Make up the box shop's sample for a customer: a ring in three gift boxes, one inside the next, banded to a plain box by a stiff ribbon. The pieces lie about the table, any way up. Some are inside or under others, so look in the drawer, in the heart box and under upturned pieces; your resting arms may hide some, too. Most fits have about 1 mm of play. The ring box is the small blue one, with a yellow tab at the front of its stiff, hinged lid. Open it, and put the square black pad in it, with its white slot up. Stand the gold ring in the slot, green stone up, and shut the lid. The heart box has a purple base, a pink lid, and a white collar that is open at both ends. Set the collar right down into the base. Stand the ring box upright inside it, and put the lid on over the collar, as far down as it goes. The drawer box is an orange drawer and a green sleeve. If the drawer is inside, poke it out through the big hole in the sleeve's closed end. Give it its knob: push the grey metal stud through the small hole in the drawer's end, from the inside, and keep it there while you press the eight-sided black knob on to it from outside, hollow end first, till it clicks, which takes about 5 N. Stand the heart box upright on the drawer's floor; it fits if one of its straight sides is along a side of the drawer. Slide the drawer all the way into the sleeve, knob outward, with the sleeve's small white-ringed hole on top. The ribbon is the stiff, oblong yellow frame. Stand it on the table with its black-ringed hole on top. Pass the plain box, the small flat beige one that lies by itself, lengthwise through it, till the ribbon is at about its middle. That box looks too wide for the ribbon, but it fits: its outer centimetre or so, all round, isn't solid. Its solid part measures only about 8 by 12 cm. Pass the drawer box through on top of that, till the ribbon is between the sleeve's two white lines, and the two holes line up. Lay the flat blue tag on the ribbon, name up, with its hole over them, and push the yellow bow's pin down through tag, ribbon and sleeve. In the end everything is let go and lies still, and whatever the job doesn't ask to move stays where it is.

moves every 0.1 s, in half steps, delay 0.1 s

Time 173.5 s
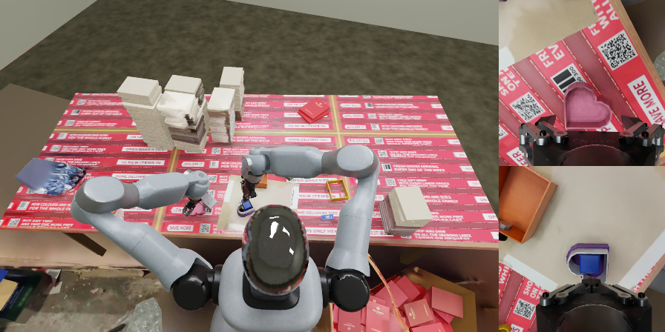C556 R487780389478597494543504410000e579669364 L428789391480597516441501419096e392662331

L494520502
L494516502
L494514502
L494516502
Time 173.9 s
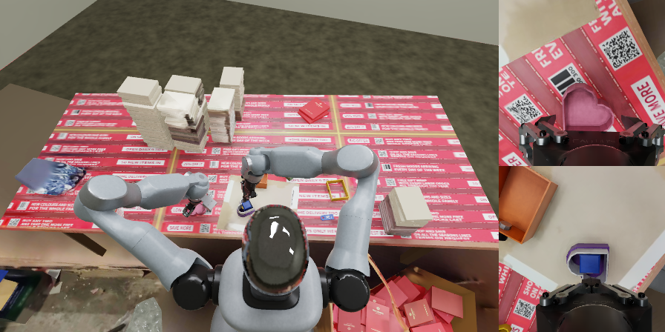C556 R487780389478597494543504410000e579669364 L428792391480597516441501419096e393664333

L496516501
L496514501
L496508501
L496502501
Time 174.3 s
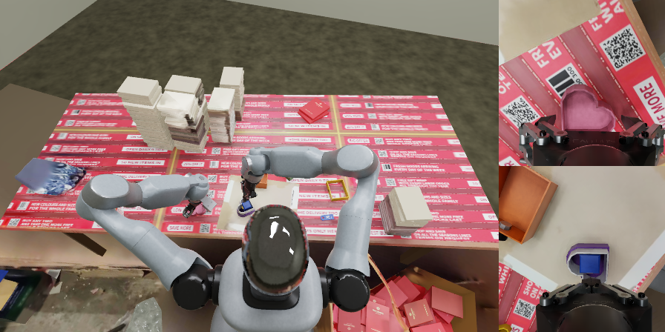C556 R487780389478597494543504410000e579669364 L427795391480597516441501419096e393665334

hold
hold
hold
L500500500497500500460
L500500500497500500460
